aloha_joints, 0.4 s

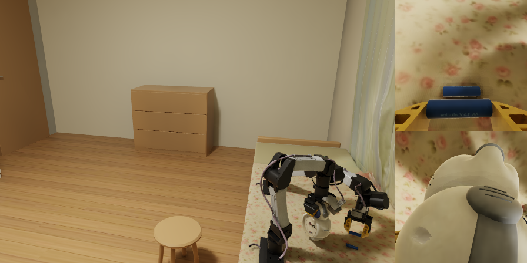R joints 37 79 69 -78 0 82, 184 -169 162, 2 4 -100, -71 -70 -4, 88. L joints -42 156 146 -61 46 64, 353 -161 69, -30 -70 -65, -92 40 0, 49. Camera -82 -1403 900, -23 93 -30, 97 24 0
[-0.727, 2.718, 2.555, -1.065, 0.810, 1.112, 0.52, 0.643, 1.377, 1.203, -1.356, -0.007, 1.440, 0.93]

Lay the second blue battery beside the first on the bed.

[-0.727, 2.768, 2.576, -1.073, 0.795, 1.103, 0.47, 0.643, 1.377, 1.203, -1.356, -0.007, 1.440, 0.82]
